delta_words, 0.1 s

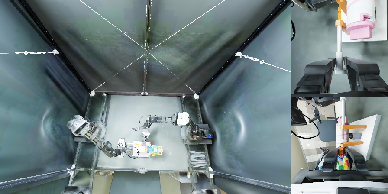R 21 1143 92, -27 32 -91, 4 95 32, 18. L -131 1144 90, 38 85 36, -4 40 -91, 14. Camera 1252, 3 90 43, 100 -3 0

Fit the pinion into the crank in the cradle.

R down 3 tipaway 0 close 18 L right 7 up 1 tipaway 0 close 14
